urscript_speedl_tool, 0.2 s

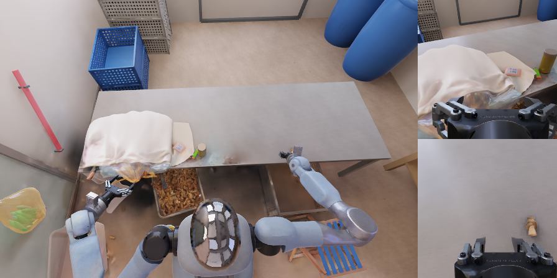R 498 1220 507, 9 81 58, 98 2 -17, 47. L -443 1031 279, 29 56 77, 93 1 -36, 103. Camera 1273, 0 89 45, 100 0 0

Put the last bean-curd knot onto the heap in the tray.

speedl(in_tool([0.054, 0.236, 0.068, -0.34, 0.02, 0.42]), a=5) # right
rq_move(137) # right
speedl(in_tool([0.000, 0.000, 0.000, 0.00, 0.00, 0.00]), a=5) # left
rq_move(0) # left
